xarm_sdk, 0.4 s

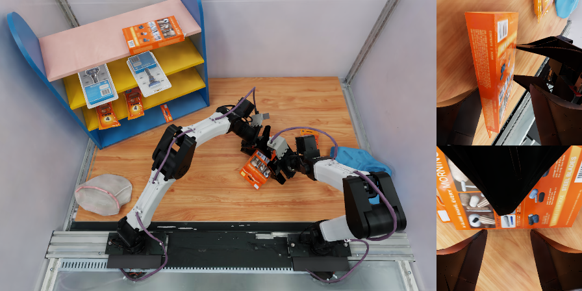R 275 -194 28, 40 54 -74, 79 -61 -2, 71. L 322 -139 61, -20 -74 -64, -36 -55 75, 69. Camera -159 2 961, 50 3 -86, 1 -100 -3
right.set_servo_cartesian([275.1, -193.6, 28.0, -178.8, -41.9, 51.8])
right.set_gripper_position(670)
left.set_servo_cartesian([321.6, -138.7, 61.1, 130.4, -8.8, -22.4])
left.set_gripper_position(652)

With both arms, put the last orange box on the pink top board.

right.set_servo_cartesian([275.5, -193.8, 29.1, -178.9, -41.9, 51.7])
right.set_gripper_position(663)
left.set_servo_cartesian([328.8, -136.4, 73.5, 131.3, -10.9, -22.6])
left.set_gripper_position(658)
